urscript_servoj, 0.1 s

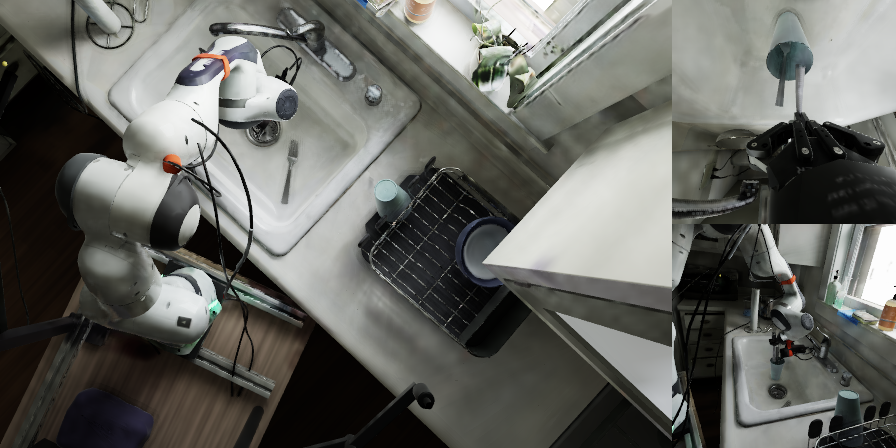R joints 11 23 -7 -128 76 129 -141, 532 171 232, 9 73 -68, -99 12 0, 8. Camera 274 -294 1629, 3 2 -100, 42 -91 0
servoj([0.1866, 0.3987, -0.1287, -2.2282, 1.3292, 2.2507, -2.4605])
rq_move(231)

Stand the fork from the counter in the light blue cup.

servoj([0.1641, 0.5861, -0.1173, -2.1236, 1.3963, 2.2775, -2.5480])
rq_move(255)
